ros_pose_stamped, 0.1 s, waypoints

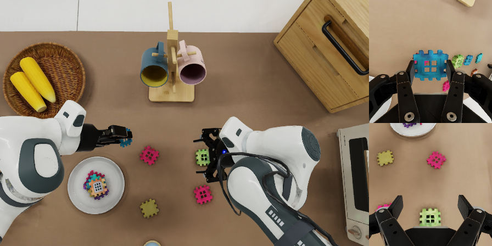R 501 -38 137, -5 62 -79, 100 6 -2, 87. L 562 183 134, 6 -58 -81, 22 -78 58, 52. Camera 487 4 911, 15 -1 -99, -2 -100 1
right_pose: {position: {x: 0.5010, y: -0.0382, z: 0.1367}, orientation: {x: -0.651, y: -0.685, z: -0.219, w: 0.242}}
right_gripper: {position: 0.0871}
left_pose: {position: {x: 0.5615, y: 0.1827, z: 0.1345}, orientation: {x: 0.944, y: 0.114, z: -0.006, w: 0.308}}
left_gripper: {position: 0.0520}

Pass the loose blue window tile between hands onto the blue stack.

right_pose: {position: {x: 0.4933, y: -0.0157, z: 0.1864}, orientation: {x: -0.597, y: -0.633, z: -0.341, w: 0.355}}
right_gripper: {position: 0.0874}
left_pose: {position: {x: 0.5222, y: 0.1407, z: 0.1840}, orientation: {x: 0.874, y: 0.071, z: 0.012, w: 0.481}}
left_gripper: {position: 0.0419}
